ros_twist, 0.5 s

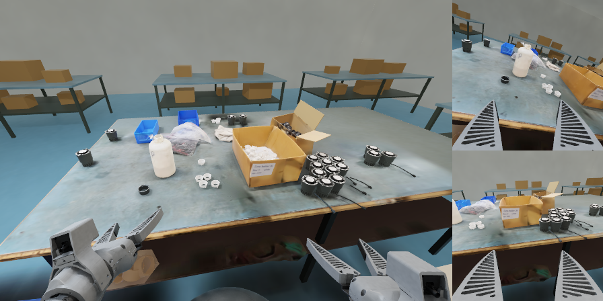R 157 -248 144, 92 2 -38, 1 -100 -3, 119. L 220 263 153, 93 2 -36, 13 -94 30, 119. Base. Camera -116 25 570, 86 0 -50, 0 -100 1

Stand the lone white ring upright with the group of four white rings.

right_twist: {linear: {x: 0.000, y: 0.000, z: 0.000}, angular: {x: 0.00, y: 0.00, z: 0.00}}
right_gripper: {position: 0.119}
left_twist: {linear: {x: 0.000, y: 0.000, z: 0.000}, angular: {x: 0.00, y: 0.00, z: 0.00}}
left_gripper: {position: 0.119}
cmd_vel: {linear: {x: 0.047, y: -0.016}, angular: {z: -0.081}}
